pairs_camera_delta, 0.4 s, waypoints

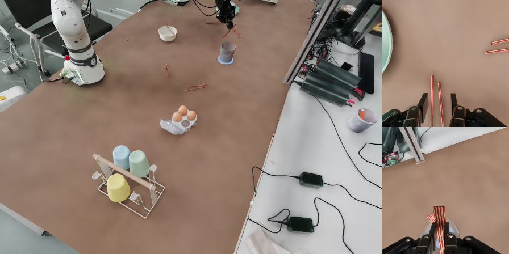R 214 -545 1191, 40 77 49, -70 60 -38, 15. L 225 -800 1583, -7 55 83, 18 83 -53, 36. Camera 871, 6 -57 -82

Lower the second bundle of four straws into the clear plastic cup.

R: position x=+45 y=+13 z=-1 rotation rx=-12.3 ry=+1.1 rz=-11.6 grip=-1 | L: position x=-4 y=-8 z=-3 rotation rx=-1.5 ry=+0.1 rz=+0.0 grip=+1
